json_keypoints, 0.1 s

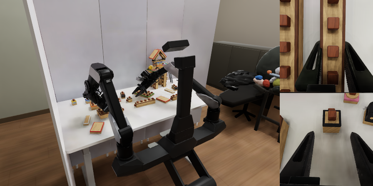R 442 31 52, 1 87 -50, 100 -1 -1, 50. L 313 278 31, 0 -61 -79, -100 -4 2, 31. Camera -638 602 613, 79 -45 -41, -49 -87 0
{"right": {"points": [440.7, -72.7, 112.2, 406.6, 31.7, 52.3, 476.9, 30.7, 51.9]}, "left": {"points": [312.8, 351.5, 126.2, 287.6, 277.1, 31.9, 338.9, 278.9, 30.7]}}

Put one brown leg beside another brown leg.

{"right": {"points": [440.6, -72.7, 112.1, 405.8, 31.7, 52.3, 477.7, 30.7, 51.9]}, "left": {"points": [312.2, 350.3, 120.1, 302.7, 277.2, 24.9, 322.7, 277.4, 24.9]}}
